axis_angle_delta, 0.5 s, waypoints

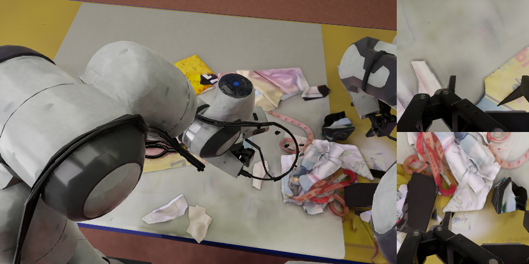R 455 -349 219, 0 0 -100, 95 31 0, 88. L 370 -23 82, 2 -2 -100, 42 91 -1, 78. Camera -75 -4 968, 50 7 -86, 14 -99 0

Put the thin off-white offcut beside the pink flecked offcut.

right position: 0.0 0.0 -0.1; rotation: -0.88 0.47 0.06 0.3; gripper: 8.8
left position: 0.4 -9.2 -2.7; rotation: 0.15 0.26 0.96 5.8; gripper: 7.8
